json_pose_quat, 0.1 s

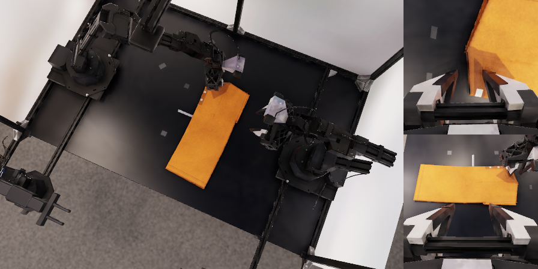R 1 -223 251, 0 71 -71, 100 0 0, 55. L 181 -34 27, 4 -24 -97, -98 -22 1, 40. Camera -354 -192 1281, 23 10 -97, 40 -91 0
{"right": {"position": [0.001, -0.223, 0.251], "rotation": [0.270, -0.652, -0.654, -0.271], "gripper": 0.055}, "left": {"position": [0.181, -0.034, 0.027], "rotation": [0.081, 0.775, -0.620, 0.094], "gripper": 0.040}}

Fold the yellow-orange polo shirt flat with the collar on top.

{"right": {"position": [0.001, -0.223, 0.252], "rotation": [0.270, -0.652, -0.655, -0.271], "gripper": 0.056}, "left": {"position": [0.179, -0.028, 0.019], "rotation": [0.080, 0.786, -0.606, 0.095], "gripper": 0.039}}
